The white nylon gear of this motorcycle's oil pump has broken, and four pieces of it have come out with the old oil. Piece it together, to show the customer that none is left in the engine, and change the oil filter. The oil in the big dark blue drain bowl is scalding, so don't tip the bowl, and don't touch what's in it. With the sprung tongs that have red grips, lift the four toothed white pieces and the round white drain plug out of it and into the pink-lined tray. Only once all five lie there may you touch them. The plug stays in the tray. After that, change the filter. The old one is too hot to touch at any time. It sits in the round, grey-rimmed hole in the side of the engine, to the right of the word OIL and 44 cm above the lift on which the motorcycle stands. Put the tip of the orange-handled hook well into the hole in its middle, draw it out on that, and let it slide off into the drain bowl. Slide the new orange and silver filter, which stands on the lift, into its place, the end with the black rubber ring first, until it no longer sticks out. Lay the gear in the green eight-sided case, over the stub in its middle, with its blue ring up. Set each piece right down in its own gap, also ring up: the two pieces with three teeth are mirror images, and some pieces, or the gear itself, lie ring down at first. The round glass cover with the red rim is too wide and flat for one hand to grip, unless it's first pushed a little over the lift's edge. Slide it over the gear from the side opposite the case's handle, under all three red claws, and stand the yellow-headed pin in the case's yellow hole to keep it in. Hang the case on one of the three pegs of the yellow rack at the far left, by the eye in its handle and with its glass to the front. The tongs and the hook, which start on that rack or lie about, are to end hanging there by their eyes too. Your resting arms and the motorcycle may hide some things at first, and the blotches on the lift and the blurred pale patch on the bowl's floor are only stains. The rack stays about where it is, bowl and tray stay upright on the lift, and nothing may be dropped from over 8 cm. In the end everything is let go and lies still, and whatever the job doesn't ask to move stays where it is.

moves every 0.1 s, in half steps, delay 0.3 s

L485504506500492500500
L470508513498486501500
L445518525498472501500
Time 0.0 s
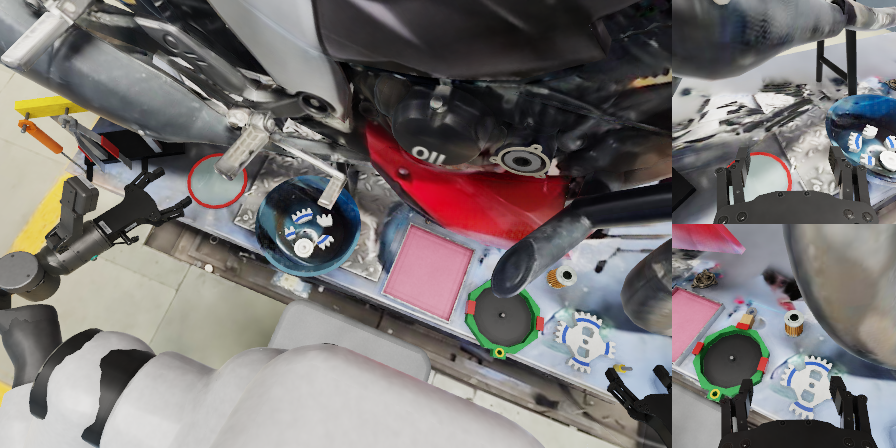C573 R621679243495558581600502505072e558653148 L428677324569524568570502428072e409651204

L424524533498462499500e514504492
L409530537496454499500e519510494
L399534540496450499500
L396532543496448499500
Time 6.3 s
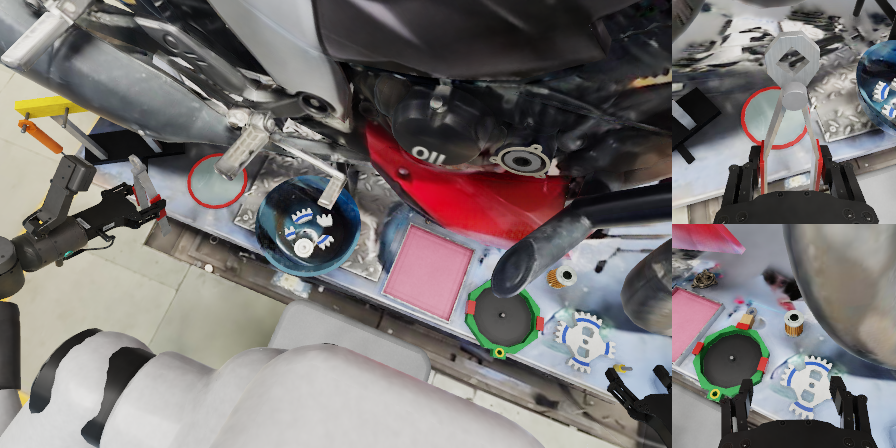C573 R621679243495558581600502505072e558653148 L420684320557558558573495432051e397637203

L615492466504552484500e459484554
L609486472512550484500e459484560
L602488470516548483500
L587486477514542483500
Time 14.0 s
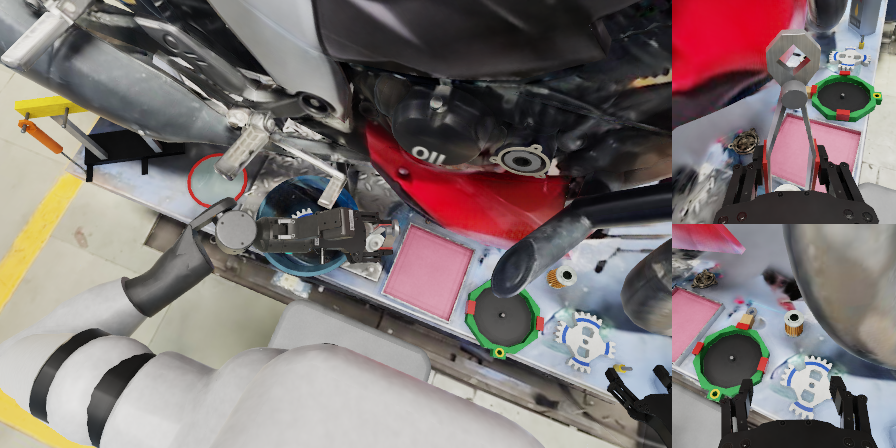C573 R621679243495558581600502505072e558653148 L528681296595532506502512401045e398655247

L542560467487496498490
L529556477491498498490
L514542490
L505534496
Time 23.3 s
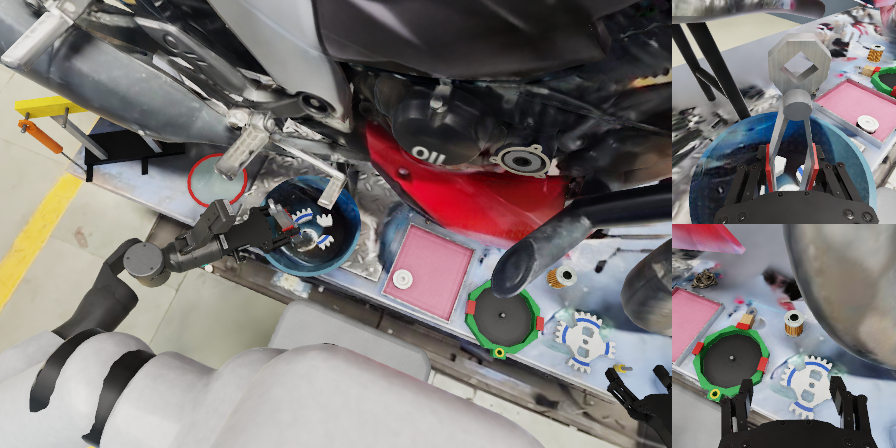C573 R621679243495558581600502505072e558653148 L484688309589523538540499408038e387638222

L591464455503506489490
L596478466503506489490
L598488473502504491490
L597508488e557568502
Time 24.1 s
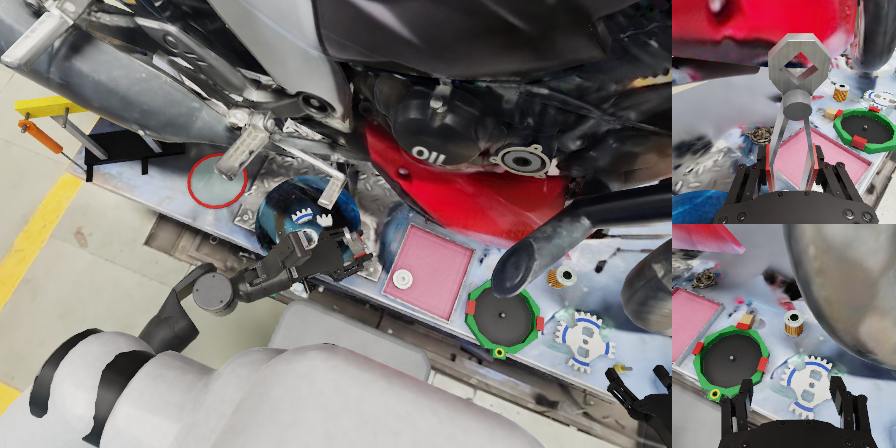C573 R621679243495558581600502505072e558653148 L516681296592515536536499407038e398650219

L587540512497496505490
L583540513497494505490
L581538512497494505490
L550540506
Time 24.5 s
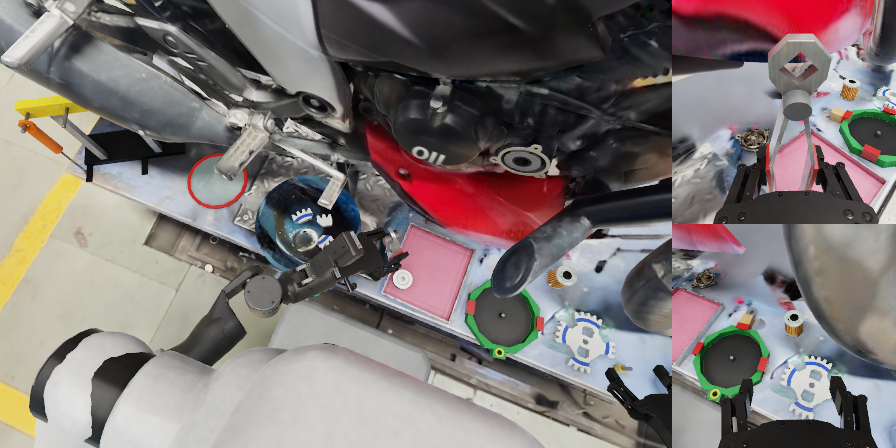C573 R621679243495558581600502505072e558653148 L535690299589521540541500409038e413663222

L521540502
L502540501
L502530501
L502516499498500501514
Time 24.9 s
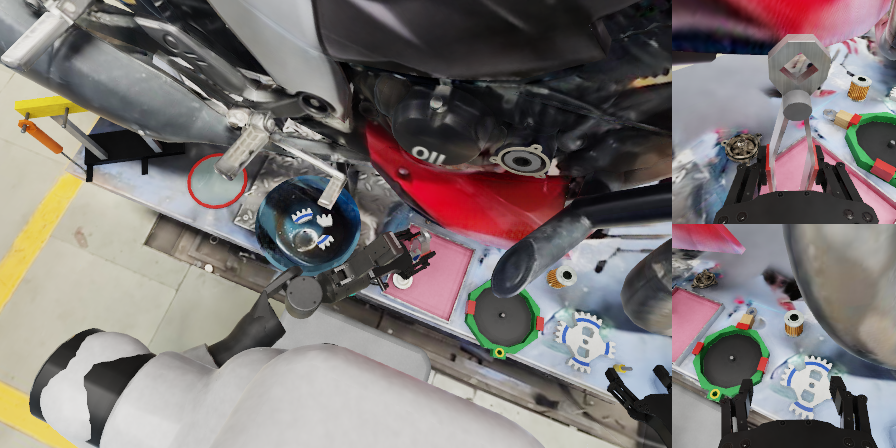C573 R621679243495558581600502505072e558653148 L545698301588523542543499410038e423668225

L502506499500500500508
hold
hold
hold
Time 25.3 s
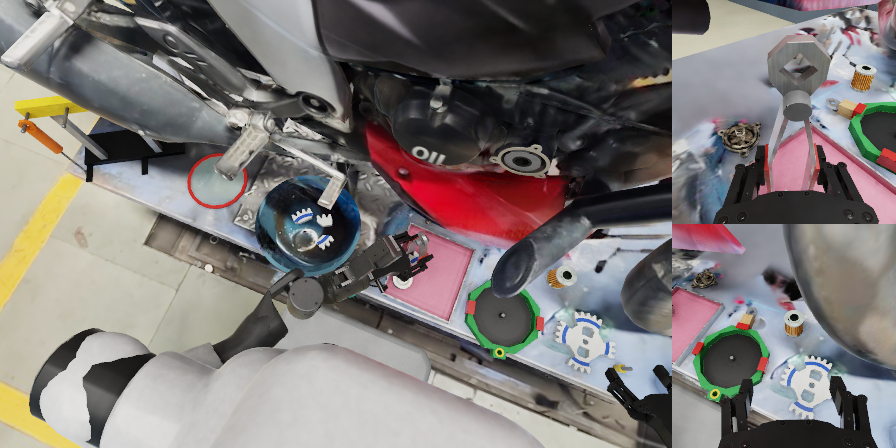C573 R621679243495558581600502505072e558653148 L546702301588524542543499410049e424669225

hold
L500500500500500500507
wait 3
L500480500
L500462500
L478438496513498502500
L454432493524496503500
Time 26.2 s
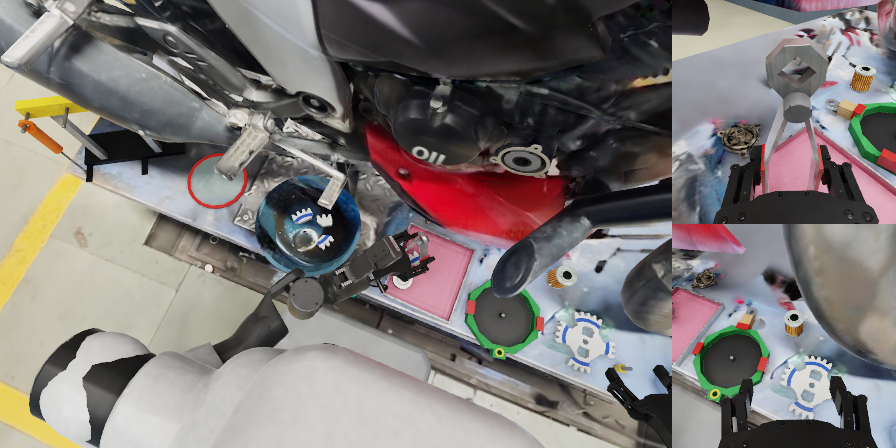C573 R621679243495558581600502505072e558653148 L546702300588524542543499410049e423668225

L429428485537494504500
L413426482545492505500
L406436484540496507500
L404444491533500507500
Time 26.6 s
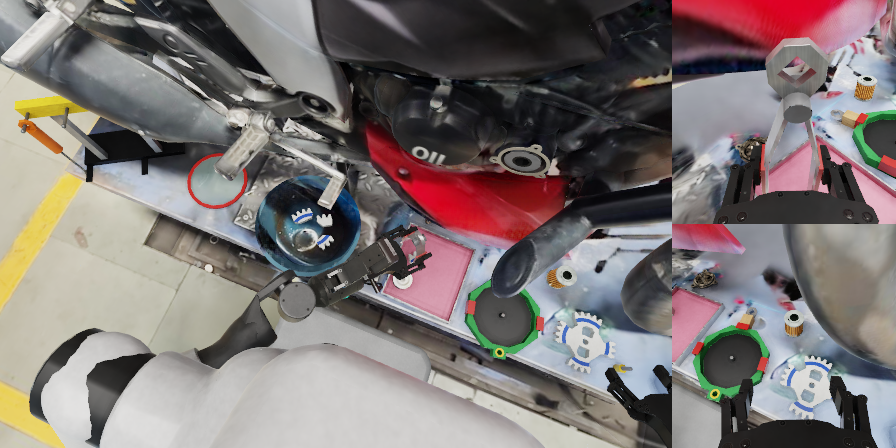C573 R621679243495558581600502505072e558653148 L538688300586518548546515412049e415663222

L404470515518508505500
L408496529504514505500e436446523
L420522548489518505500e452464543
L433540555478522504500
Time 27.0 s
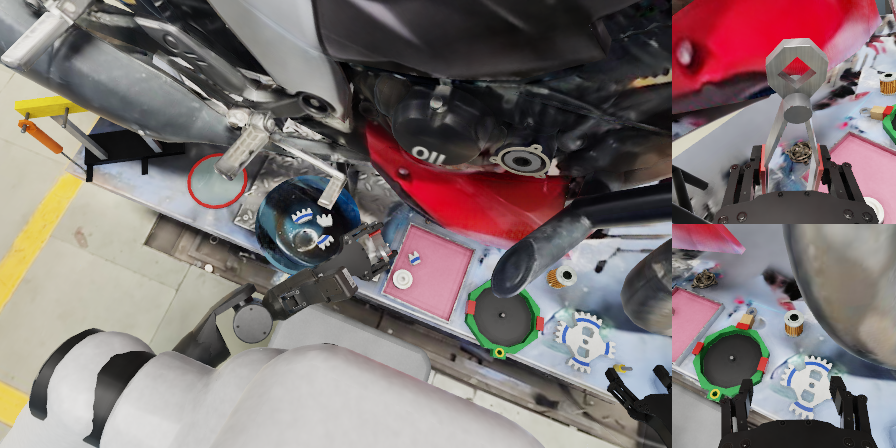C573 R621679243495558581600502505072e558653148 L520677299586509550544535418049e400652221

L441548563474524505500
L448548563472522504500
L450548565472522504500
L450550565472522504500
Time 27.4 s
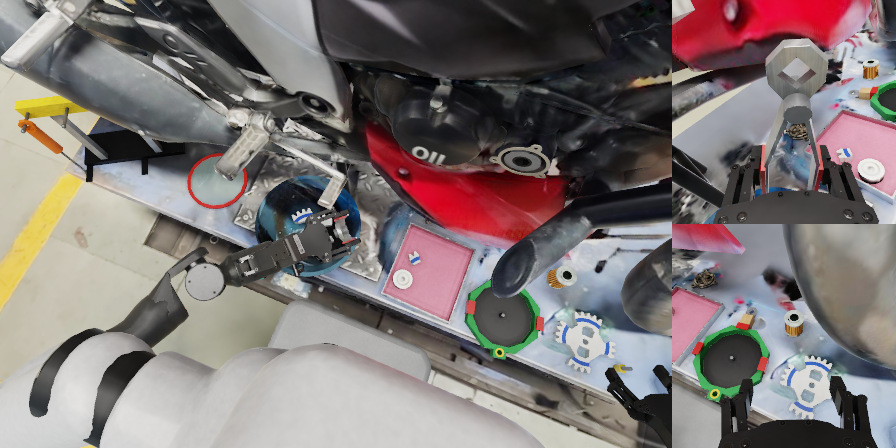C573 R621679243495558581600502505072e558653148 L506683308593517534530523407049e391646232

L458544556478518502500
L467538545482514503500
L484522525490506503500
L494506514
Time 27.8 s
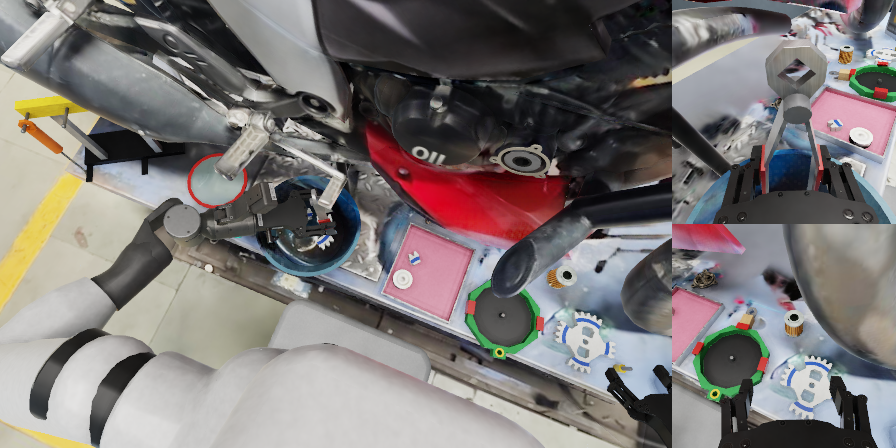C573 R621679243495558581600502505072e558653148 L498692317596522517516505401049e390646245

hold
hold
L500510500
L501520502
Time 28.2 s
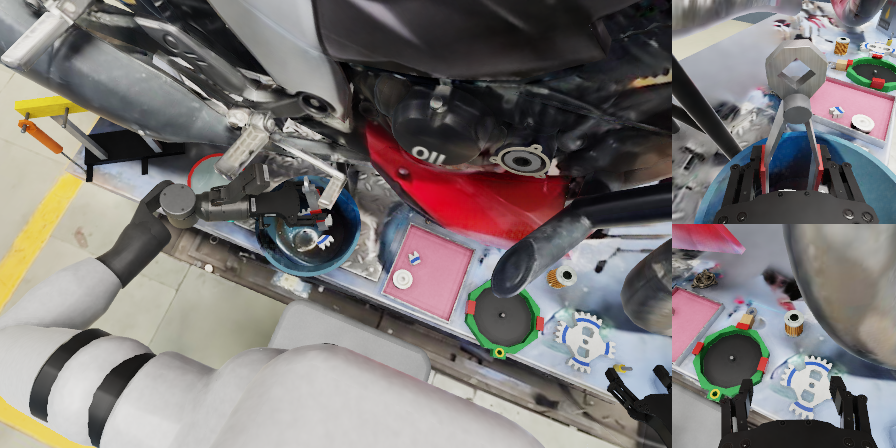C573 R621679243495558581600502505072e558653148 L495695321596524511512500401049e392648251

L500526500
L500526500
L500516500499500498490
L500504500
L501500502500500500479
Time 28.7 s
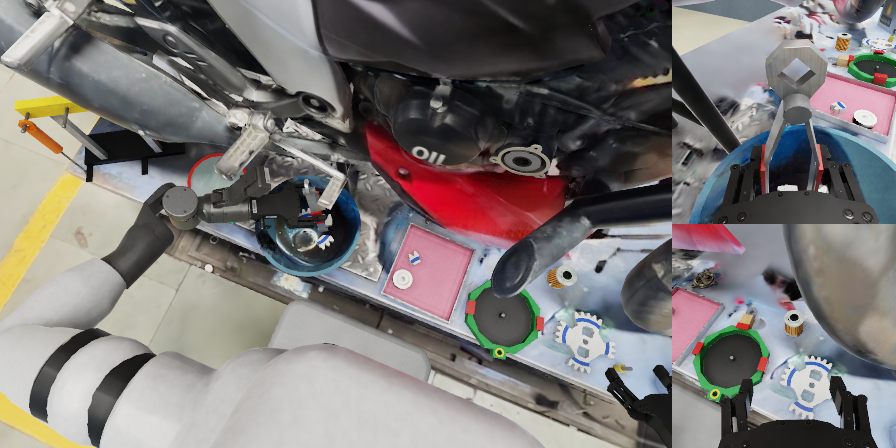C573 R621679243495558581600502505072e558653148 L495700321596525511512500401049e393649251

L500500500500500500483
L500500500500500500488
L500500500500500500488
L500500500500500500488
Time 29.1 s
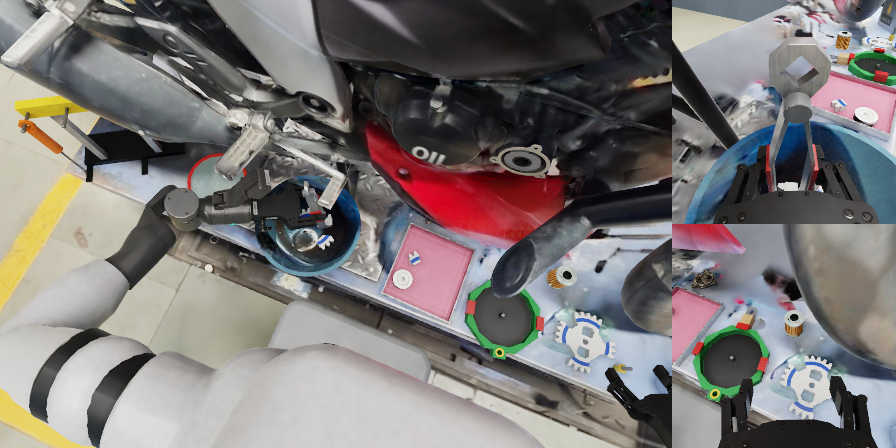C573 R621679243495558581600502505072e558653148 L495700322596524511512499401038e394650251

L500486500
L500474500
L500470500
L500474500
L500484500
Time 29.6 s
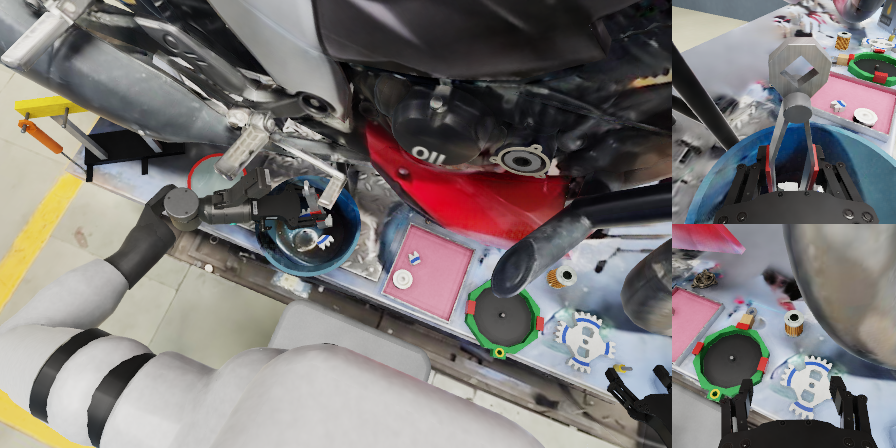C573 R621679243495558581600502505072e558653148 L495698322596524511512499401038e393649251

L500492500
hold
hold
hold
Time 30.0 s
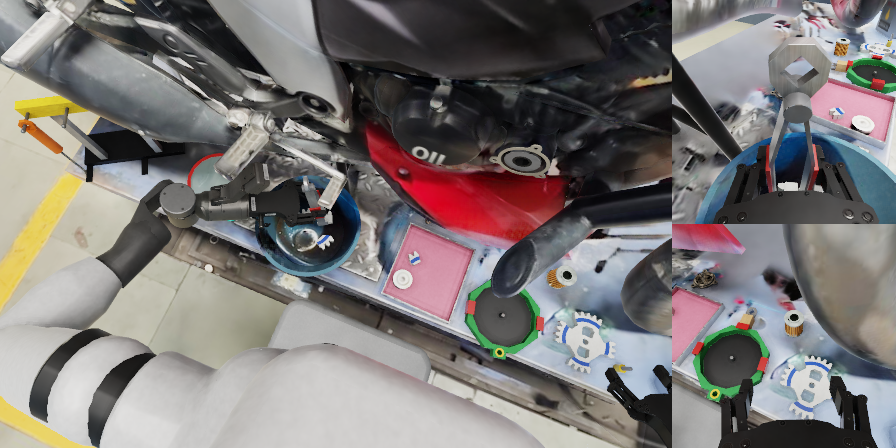C573 R621679243495558581600502505072e558653148 L495695321596524511512499401038e391648250

L499492490507496494490
L498488478514494490490
L502476451524486481490
L508462435530478473490
L526452424524478474490
L538442431519478480490
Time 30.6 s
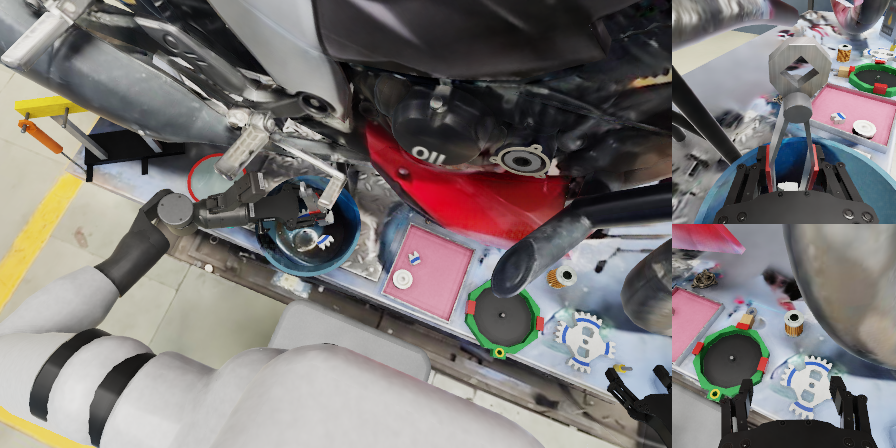C573 R621679243495558581600502505072e558653148 L495691318597515519518510402038e391648244

L558432448509484489490
L570436461498488499490
L583446471492490502490e533518457
L592458473488492503490e546532464
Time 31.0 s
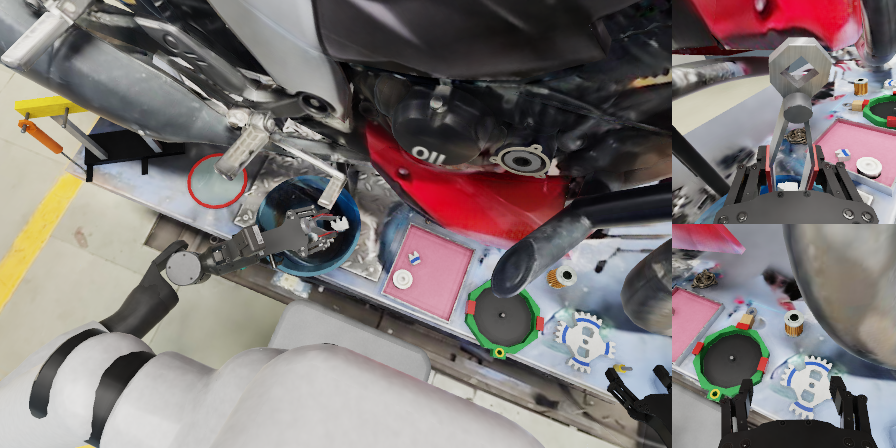C573 R621679243495558581600502505072e558653148 L502681305594499534534520408038e394649227

L594482481488494501490
L593500483490496501490
L590524486488496501490
L586536489488496501490
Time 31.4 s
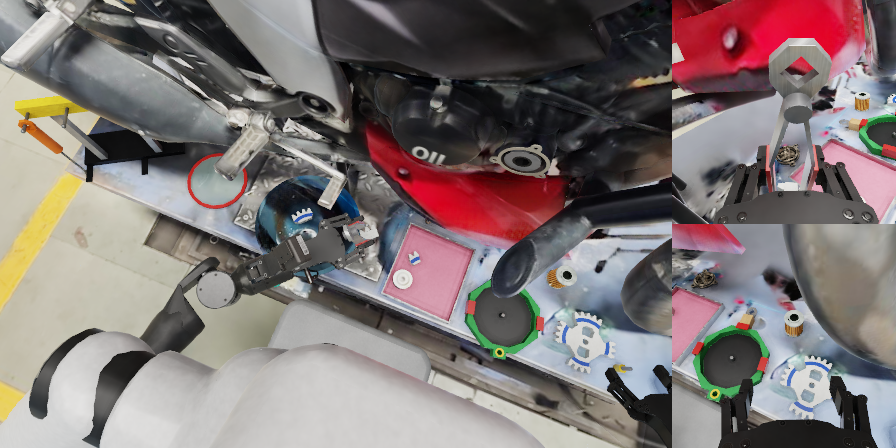C573 R621679243495558581600502505072e558653148 L517675301592505540539516409038e400653220

L585542490488496501490
L585544490488498501490
L585544490488498501490
L583544492490498501490
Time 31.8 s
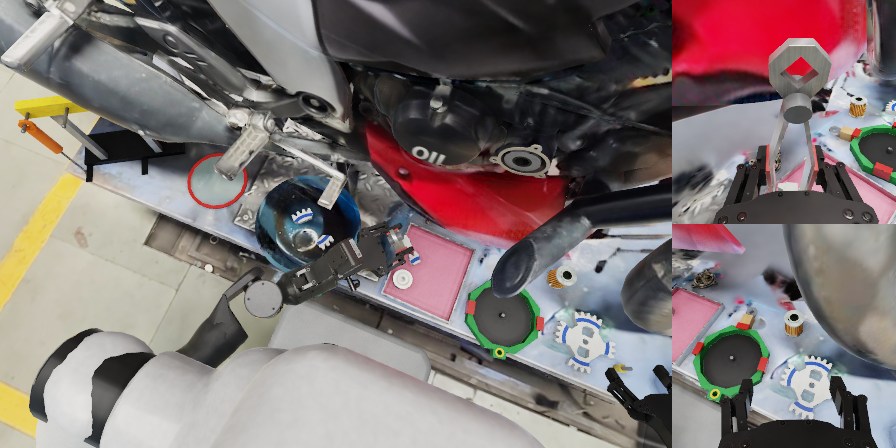C573 R621679243495558581600502505072e558653148 L534681299590511542542509410038e413662220

L583544490490498501490
L579546492488498503490
L550542492492498502490
L522540496
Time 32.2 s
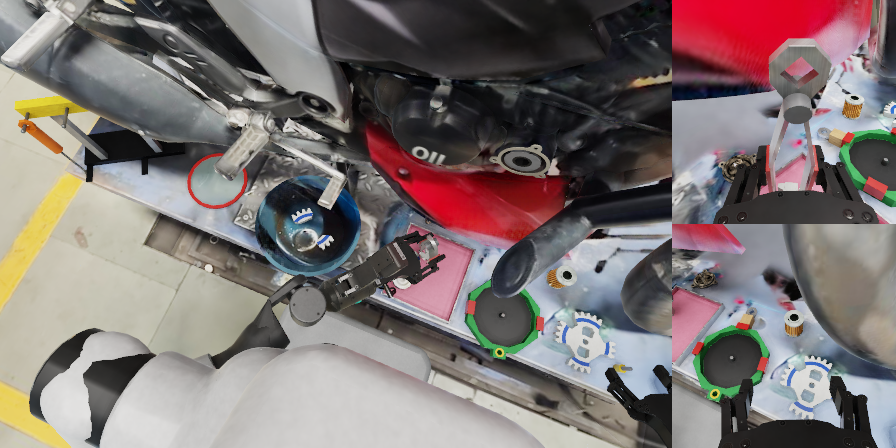C573 R621679243495558581600502505072e558653148 L552692297589516544544502410038e427668221

L506538498e493506527
L502530499e489506532
L503516497502502499514
L503506497500502500511
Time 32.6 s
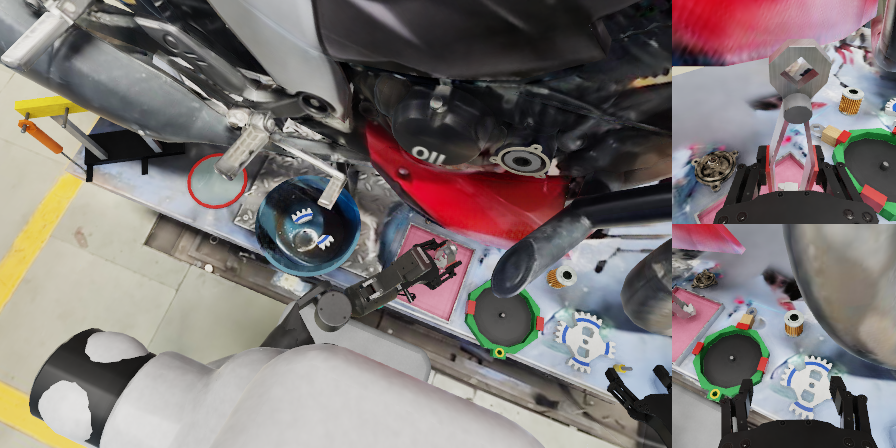C573 R621679243495558581600502505072e558653148 L558700296588518544545499411038e434671223

L502500499500502500507
hold
hold
hold
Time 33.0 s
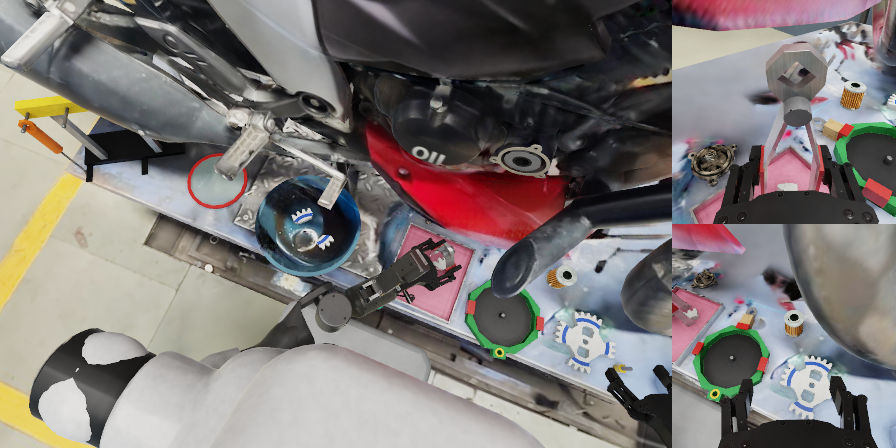C573 R621679243495558581600502505072e558653148 L558702296588519544544499410051e433671226

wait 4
L500482500
L500464500
L475454493501502498500
L450458485503508497500
L413466480505512496500e406468498
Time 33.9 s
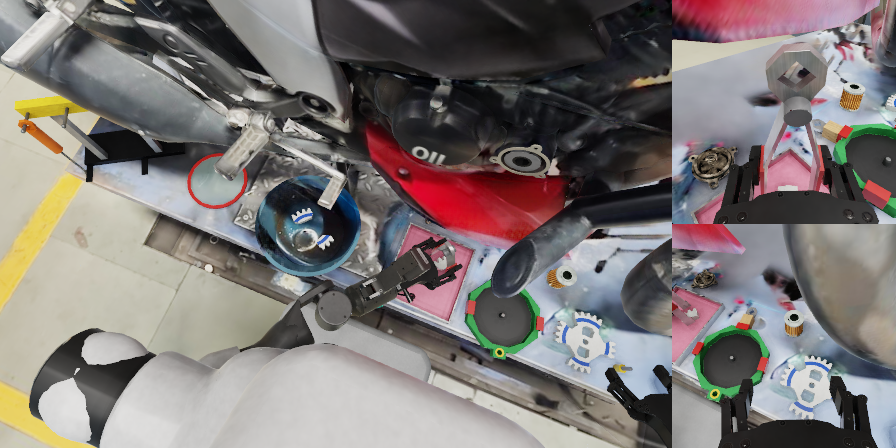C573 R621679243495558581600502505072e558653148 L558698297588518543544499410051e430670226

L389468476509516495500
L378474473510518497500
L376474474508518498500
L376472474508518498500
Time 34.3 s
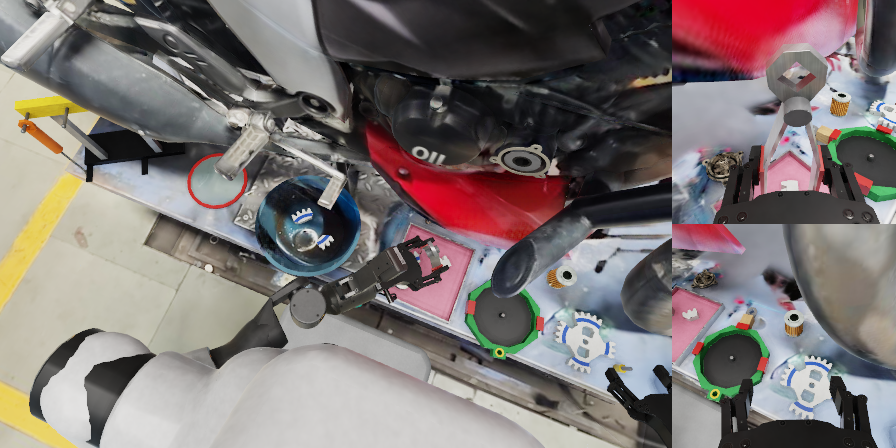C573 R621679243495558581600502505072e558653148 L544690293592513536536501407051e416664226

L378474473510518497500e410412497
L377478480508518498500e420408503
L373480487504516501500
L377486513502516508500
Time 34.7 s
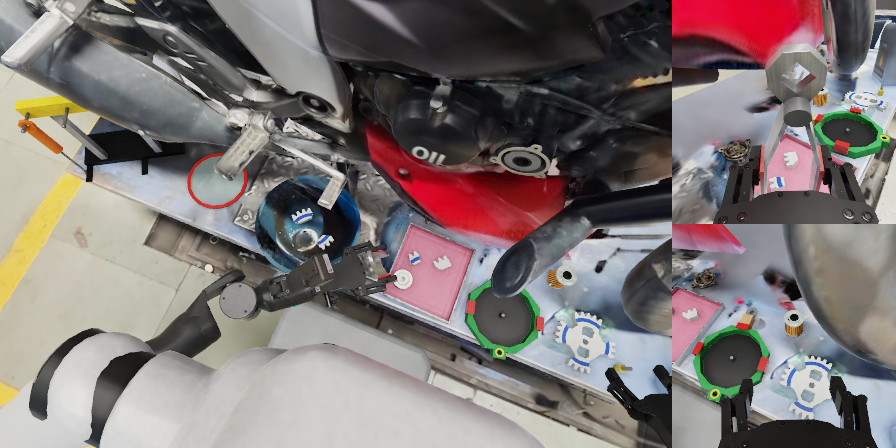C573 R621679243495558581600502505072e558653148 L519683287597507524523506403051e395649228

L380492533497518511500
L391500563494516516500
L401506581492512521500e475440564
L420506582494510521500e488460551
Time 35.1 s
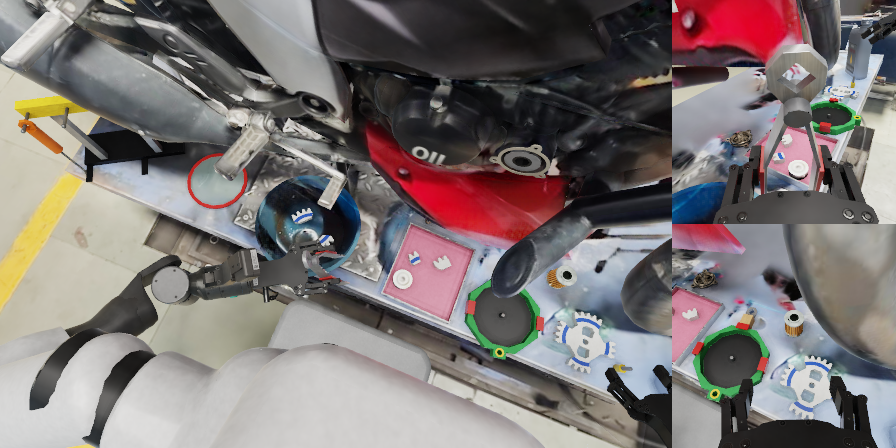C573 R621679243495558581600502505072e558653148 L495677289599507512511506401051e382631234

L430506575493508519500
L453506551496504514500
L469504536498502509500
L486504515
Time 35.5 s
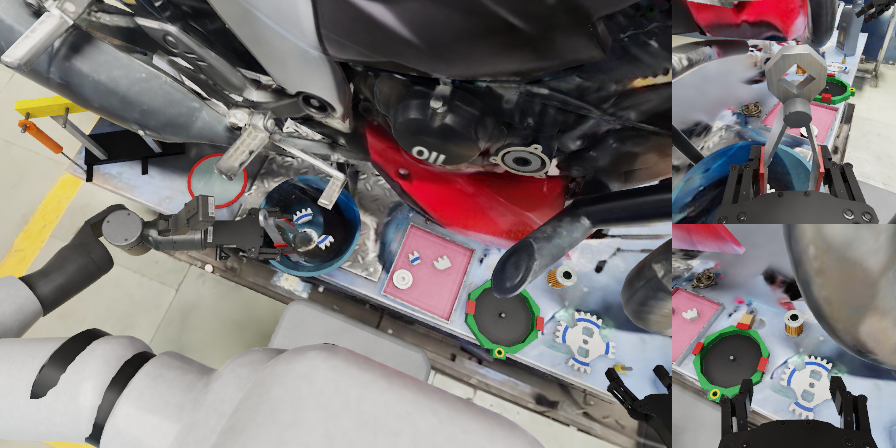C573 R621679243495558581600502505072e558653148 L480678302598519503503501400051e377621244

L494502508
hold
hold
hold
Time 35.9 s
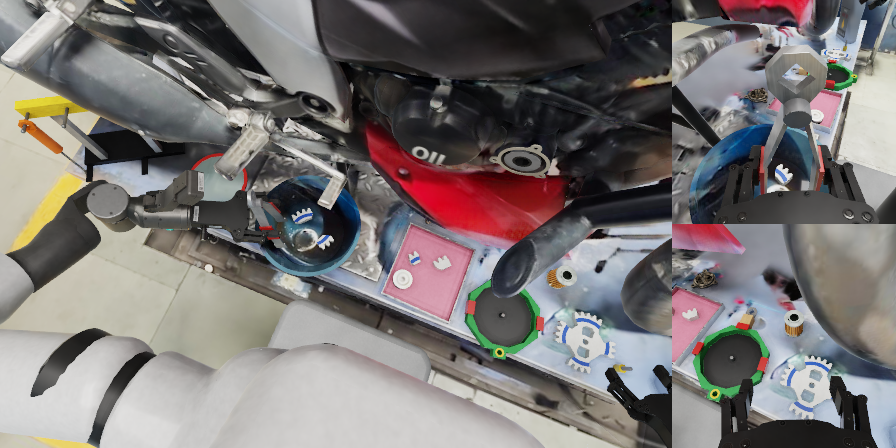C573 R621679243495558581600502505072e558653148 L475678308597524501501500400051e377619249

hold
L508514491504498501500
L517526480510496499500
L534540467515494500500
L548550463519492501500
L562544478509500504500
L570538498498508507500
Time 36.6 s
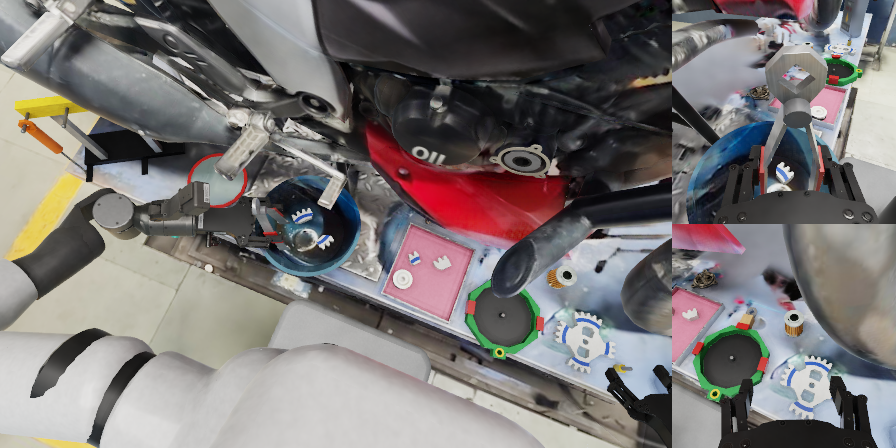C573 R621679243495558581600502505072e558653148 L478684305597525506504507400051e378622248

L572524525491514513500
L571518536486518517500
L559508539489516512500
L546508535492512509500
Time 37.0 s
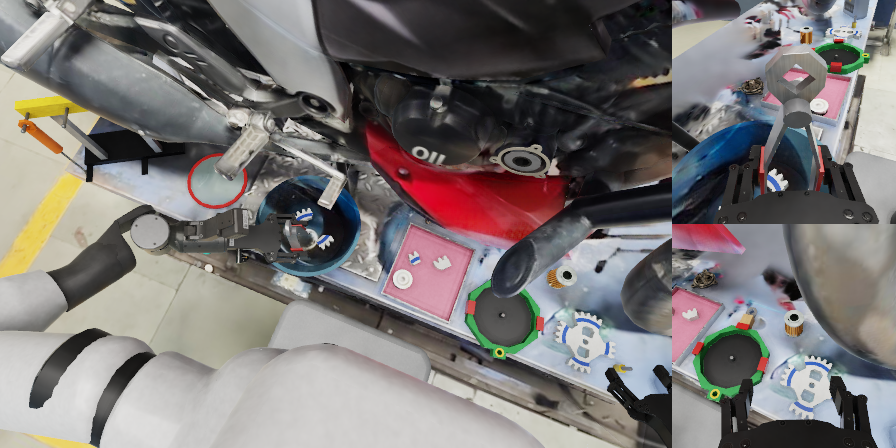C573 R621679243495558581600502505072e558653148 L490694302595532502499507400051e381631251

L525506520495506504500
L509498510
hold
hold
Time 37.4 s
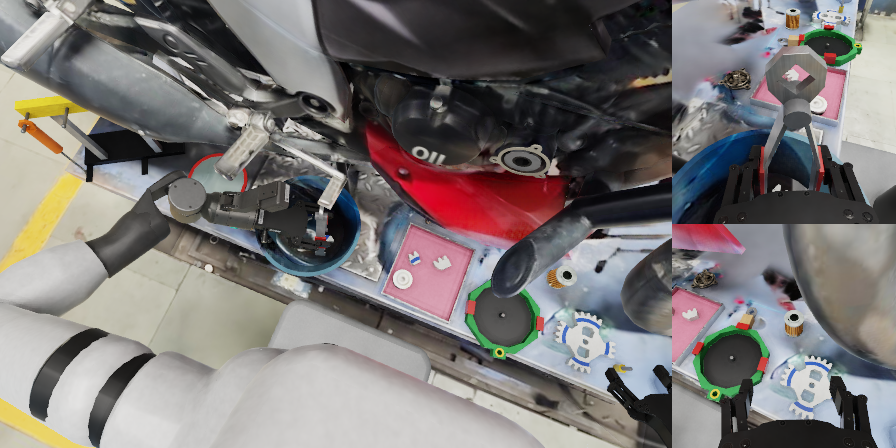C573 R621679243495558581600502505072e558653148 L498696308592538491491499400051e387639259

hold
L501508502
L502514501
L502518501
L502518499
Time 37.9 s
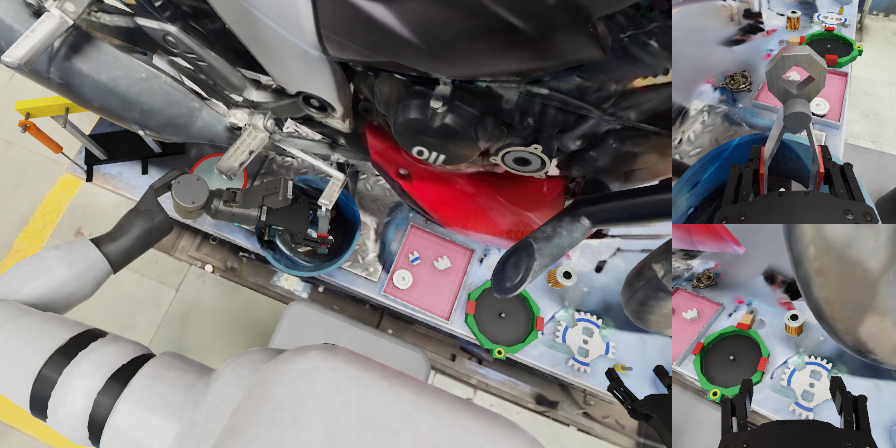C573 R621679243495558581600502505072e558653148 L499696308592538491490499400051e388640259

L500518500
L500516500
L501510502502498499479
L502504501502500499479
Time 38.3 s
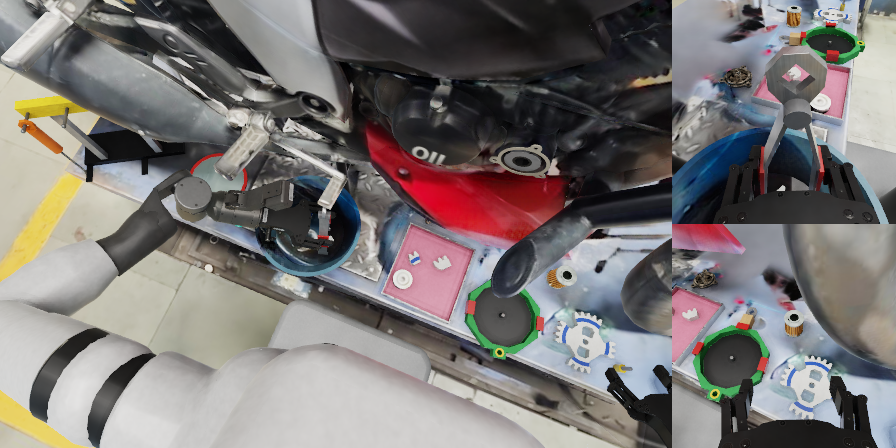C573 R621679243495558581600502505072e558653148 L499699308592538491490499400051e389642259

L500500500500500500485
L500500500500500500489
L500500500500500500489
L500500500501500502489
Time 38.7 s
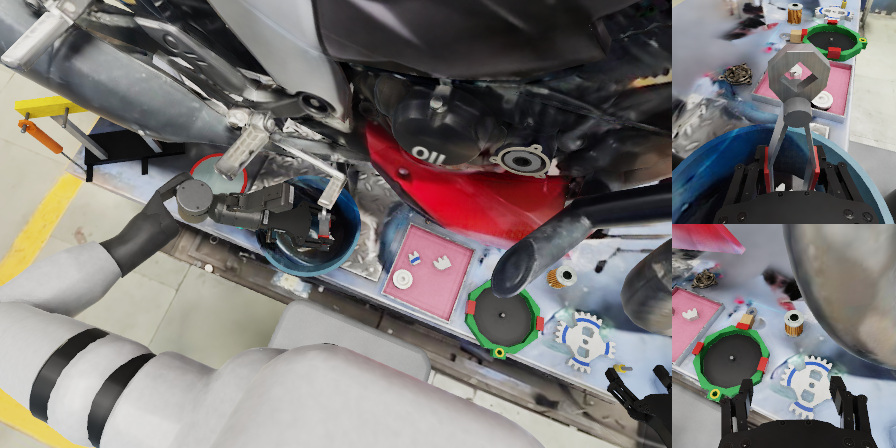C573 R621679243495558581600502505072e558653148 L499701308592538491490500400041e390643259

L500488500
L500474500
L501470502
L501474502
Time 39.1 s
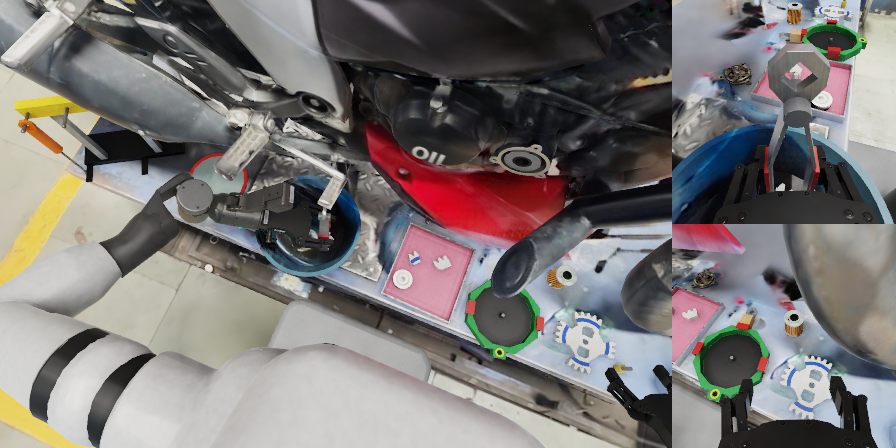C573 R621679243495558581600502505072e558653148 L499700308592538491490499400041e389642259

L500486500
L500494500
hold
hold
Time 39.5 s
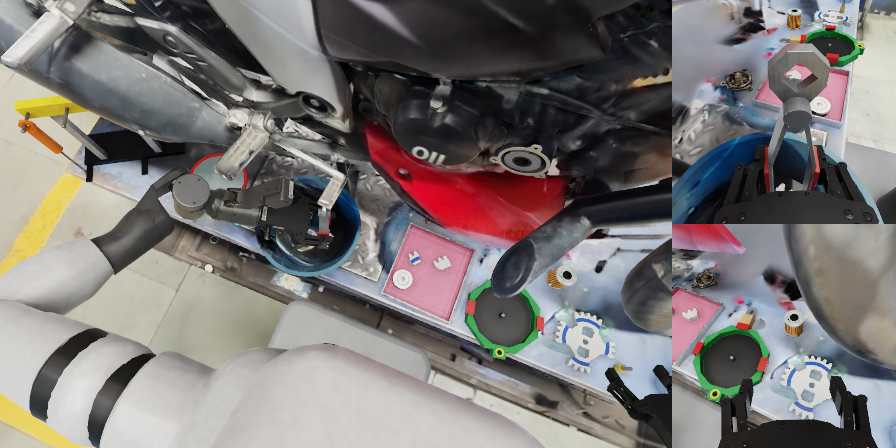C573 R621679243495558581600502505072e558653148 L499696308592538491490500400041e388640259

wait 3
L508484493507496502490
L515468487516494504490
L531444472524494505490
L542430467529490506490
L566428468520490496490
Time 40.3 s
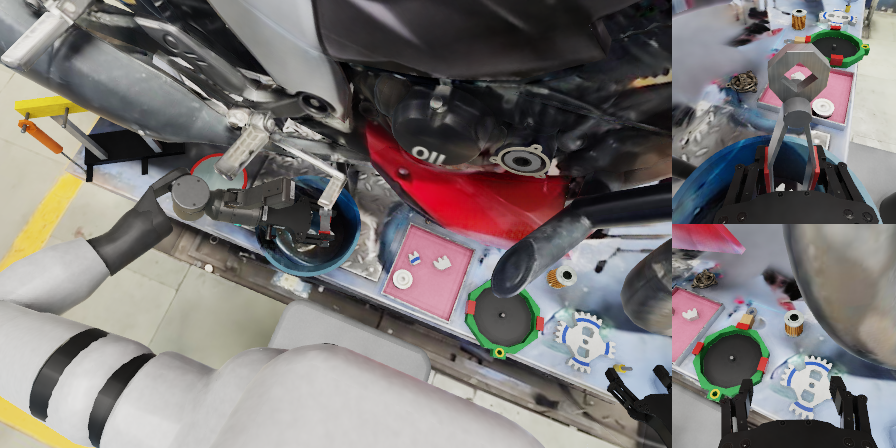C573 R621679243495558581600502505072e558653148 L501692308592540496494505400041e386637259

L580440475509490489490
L594460485502486485490
L599474488495486483490
L596502478490482486490
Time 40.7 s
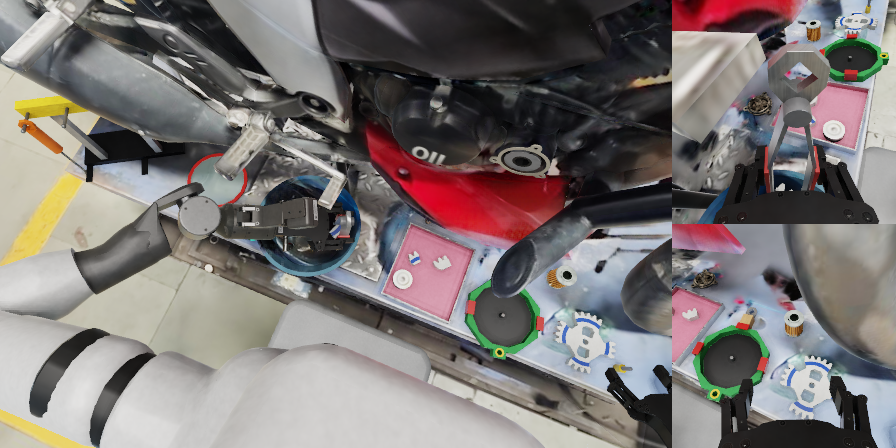C573 R621679243495558581600502505072e558653148 L510681304591541509501519402041e384635256

L588522474490478493490e576590459
L584536465487476498490
L582540468485474498490
L581542464485476498490
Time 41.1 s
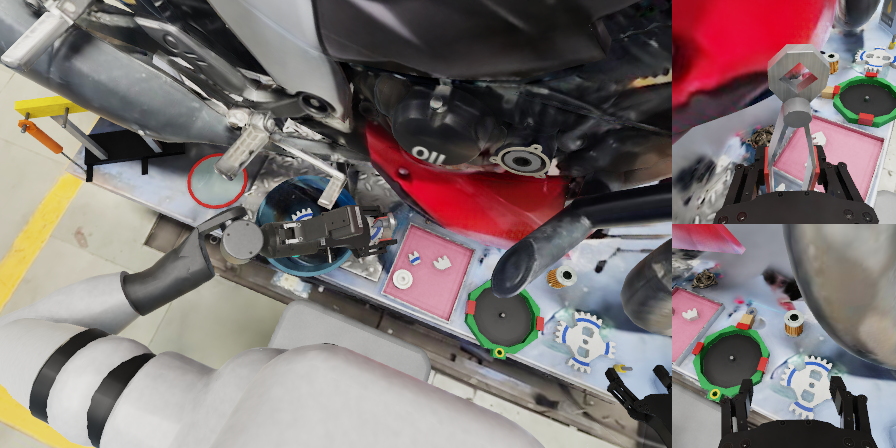C573 R621679243495558581600502505072e558653148 L530680301592534522517515403041e397653251

L581542464485476498490
L581542464485476498490
L581544464485478500490
L557546473490486501490
